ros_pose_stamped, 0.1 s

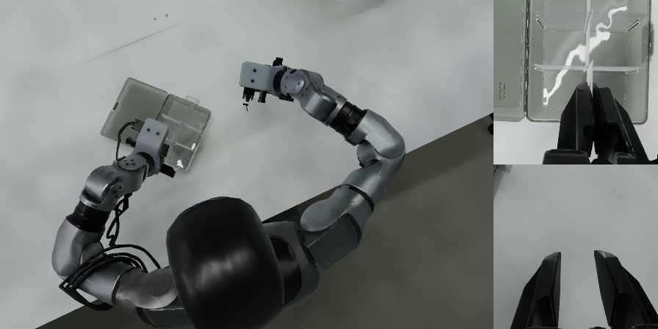R 361 -158 109, 59 43 -69, 77 -55 32, 24. L 293 84 77, 35 -38 -86, -73 -69 1, 1. Camera 94 -35 846, 11 -5 -99, -39 -92 0
right_pose: {position: {x: 0.3610, y: -0.1584, z: 0.1091}, orientation: {x: -0.788, y: -0.473, z: -0.393, w: 0.035}}
right_gripper: {position: 0.0245}
left_pose: {position: {x: 0.2928, y: 0.0843, z: 0.0772}, orientation: {x: 0.885, y: -0.381, z: 0.245, w: 0.109}}
left_gripper: {position: 0.0012}

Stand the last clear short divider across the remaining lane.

right_pose: {position: {x: 0.3610, y: -0.1583, z: 0.1092}, orientation: {x: -0.787, y: -0.473, z: -0.394, w: 0.035}}
right_gripper: {position: 0.0239}
left_pose: {position: {x: 0.2927, y: 0.0832, z: 0.0745}, orientation: {x: 0.884, y: -0.386, z: 0.243, w: 0.107}}
left_gripper: {position: 0.0000}
